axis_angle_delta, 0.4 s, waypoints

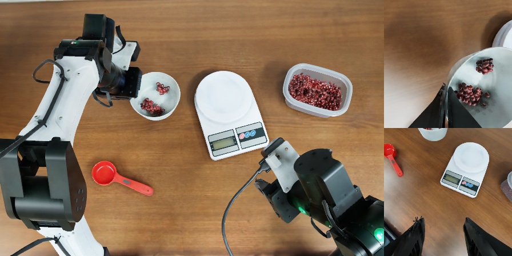R 182 -104 194, 47 41 -78, 65 -76 0, 45. L 409 187 111, 18 -23 -96, -15 -97 20, 4. Camera 31 35 904, 34 1 -94, -1 -100 -2

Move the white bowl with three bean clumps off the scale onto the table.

right position: 0.0 0.0 0.0; rotation: -0.75 -0.28 0.59 0.1; gripper: 4.6
left position: -0.5 3.1 -4.7; rotation: -0.16 -0.21 0.96 2.1; gripper: 0.0
